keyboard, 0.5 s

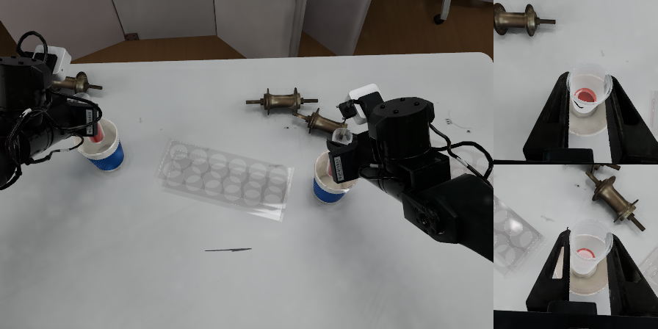R 150 587 325, -28 68 68, 93 1 37, 29. L -269 588 393, 11 68 73, 99 0 -14, 29. Camera 755, 0 90 44, 100 0 0

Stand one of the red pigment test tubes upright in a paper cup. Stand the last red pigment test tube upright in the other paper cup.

R> a1 f33 w4 x29 L> f33 w3 x29
